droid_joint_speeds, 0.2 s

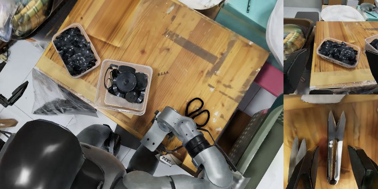R joints -43 -64 59 -17 -27 -22 70, 138 -144 13, -23 10 -97, 36 93 1, 38. L joints 11 18 79 -40 -24 49 -83, 154 284 196, 90 -35 -25, -36 -93 4, 82. Camera 186 -147 905, 4 11 -99, 31 -95 -9

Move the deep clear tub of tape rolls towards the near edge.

[-0.01, -0.02, -0.01, -0.02, 0.03, 0.00, 0.02, 0.53, 0.00, 0.00, 0.00, 0.00, 0.00, 0.00, 0.00, 0.00]
